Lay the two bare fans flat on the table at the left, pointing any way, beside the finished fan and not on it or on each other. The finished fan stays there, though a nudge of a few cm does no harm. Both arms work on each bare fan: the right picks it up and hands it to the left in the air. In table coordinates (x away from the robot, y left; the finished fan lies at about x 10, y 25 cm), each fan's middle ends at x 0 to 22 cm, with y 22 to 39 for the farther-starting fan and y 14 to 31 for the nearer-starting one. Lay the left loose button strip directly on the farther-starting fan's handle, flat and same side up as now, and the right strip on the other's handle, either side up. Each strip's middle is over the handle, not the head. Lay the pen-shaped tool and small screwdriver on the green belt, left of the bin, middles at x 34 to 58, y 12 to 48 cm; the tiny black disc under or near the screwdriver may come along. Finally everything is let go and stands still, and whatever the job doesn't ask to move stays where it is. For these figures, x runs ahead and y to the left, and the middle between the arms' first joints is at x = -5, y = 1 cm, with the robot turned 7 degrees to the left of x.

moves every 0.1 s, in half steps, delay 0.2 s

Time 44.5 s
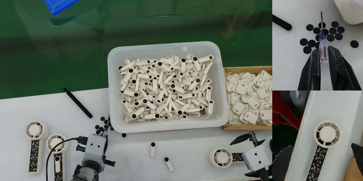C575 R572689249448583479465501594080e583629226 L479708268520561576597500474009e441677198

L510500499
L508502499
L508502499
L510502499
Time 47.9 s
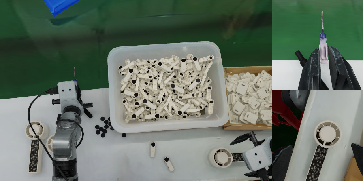C575 R572689249448583479465501594080e583629226 L454708307492557582599499510009e458682226

L519496507500506502492
L520496505500506502492
L518494507500506504492
L519494507500506504492
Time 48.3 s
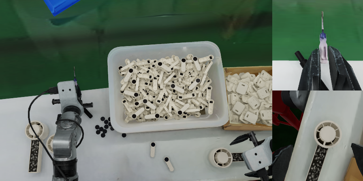C575 R572689249448583479465501594080e583629226 L454708307493557582599499510009e458682226

L521502516496506502492
L520510526494504502492
L522518530490504501492
L522520530490504503492
L520518528490504503492
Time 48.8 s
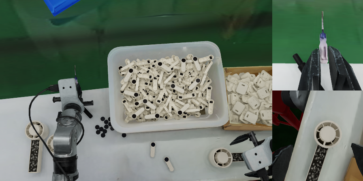C575 R572689249448583479465501594080e583629226 L455710309493559580599498510009e458681228

L520514524492504503492
L519516515494504504492
L519514511498506504492
L517506509500506504492
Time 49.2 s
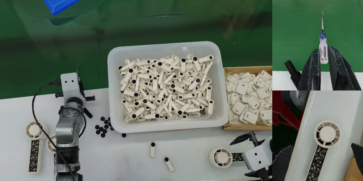C575 R572689249448583479465501594080e583629226 L455713312492563577599498512009e459679233

L519500511502508506492
L519504507500508506492
L521502508500508506522
L522502504498508504522
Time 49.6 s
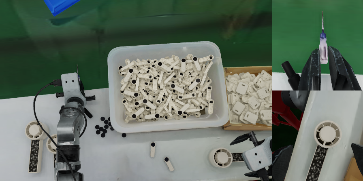C575 R572689249448583479465501594080e583629226 L455716313492563577599498512009e459679233

L522502504498508504517
L519494507500508504500
L520494505500506506500
L520494505500506506500
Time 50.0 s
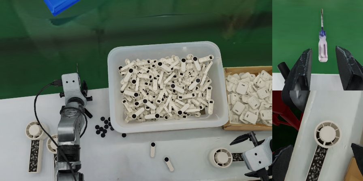C575 R572689249448583479465501594080e583629226 L455717313492564577599498512029e460679233

L520494505500508506500
L520482505500508504500
L520470505500508504500
L518466505500506504500
L516462505502496506500
L518458507504484504500
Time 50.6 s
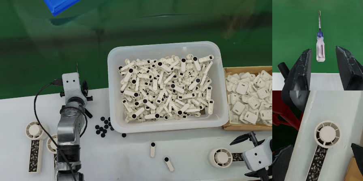C575 R572689249448583479465501594080e583629226 L456715313493564576599498511029e460679233

L518464507506488504500
L518476507504496504500
L515482511504504504500
L519490509502506504500
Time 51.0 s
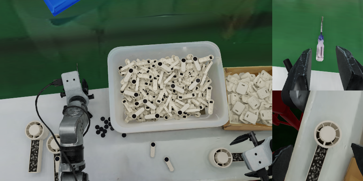C575 R572689249448583479465501594080e583629226 L456711313485563576598498520029e462679234

L521490510502506504500
L519490509502506504500
L521490508500508504500
L521490508500508504500
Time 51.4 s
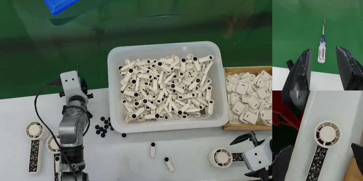C575 R572689249448583479465501594080e583629226 L455710313484563576598499521029e462679234

L521490508500508504500
L519488509502506504500
L519488509502506504500
L518490507502506504500
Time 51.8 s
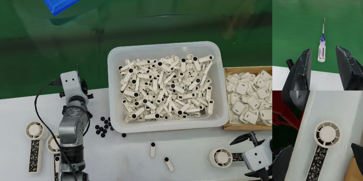C575 R572689249448583479465501594080e583629226 L455710312484563576598499521029e463679234

L516492507502506504500
L516492507502506502500
L516490507
L514492507
L512490507
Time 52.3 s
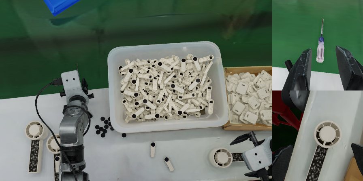C575 R572689249448583479465501594080e583629226 L456710313485563576598499521029e463679234

L514492507
L514492507
L512490507
L514490507
L514492507
L512492507
L514492507
L514490507
L512490505502502504500e504498502
L510488501504498506500e504502496
L507484492508490507500e505508488
L507482481510486507500e508514479
L510478473512480507500e508516471
L513474465510478505500e510516469
L515474459510474503500e511516467
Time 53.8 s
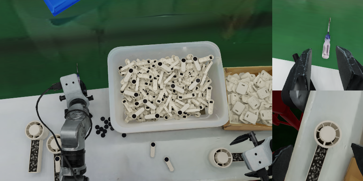C575 R572689249448583479465501594080e583629226 L454709310475560576596502529029e463681230

L518476451508474501500e511516465
L520480449506476498500e509514467
L522482451504480496500e508510471
L523486462502486494500e510508477
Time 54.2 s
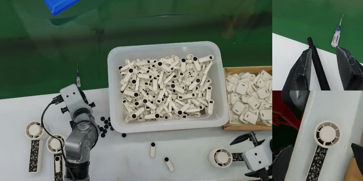C575 R572689249448583479465501594080e583629226 L453707301460557572589503546029e464684224

L522488476500492496500e509504487
L519492489e506502494
L518496499
L516498501
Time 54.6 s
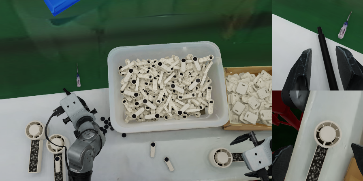C575 R572689249448583479465501594080e583629226 L453705294454557568583501556029e464685220

L516498501
L516498501
L516498501
L516500503
L516500501
L516500501
L516500501
L516500501
L516500503
L512500503
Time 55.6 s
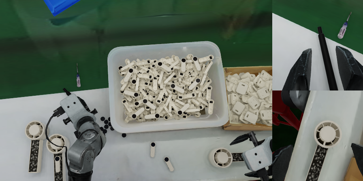C575 R572689249448583479465501594080e583629226 L454704294454557568583500556029e464685220

L506500500
L504500500
L504500502
hold
hold
L504500500
L504500500
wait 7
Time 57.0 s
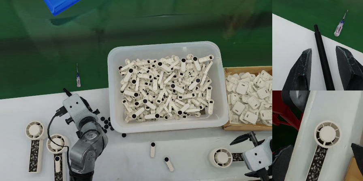C575 R572689249448583479465501594080e583629226 L455705294455557569584500555030e465685220

L506510496494494496500
L511518491489488489500
L511520489487486489500
L505524486485484489500
L509526487483484489500
L511524489485486489500
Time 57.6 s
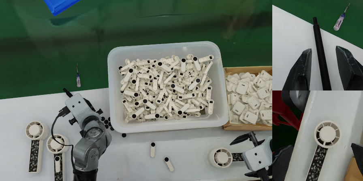C575 R572689249448583479465501594080e583629226 L458707293454563563581500559030e468685221

L505524492490492495500
L500524498
L498520502
L498518502
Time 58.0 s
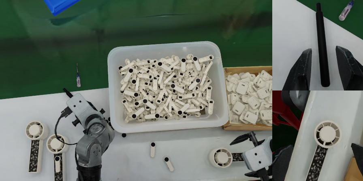C575 R572689249448583479465501594080e583629226 L459711291453570554576500565030e472685223

L496516502
L496512500500500502470
L498506500500500502470
L498502498500500502483
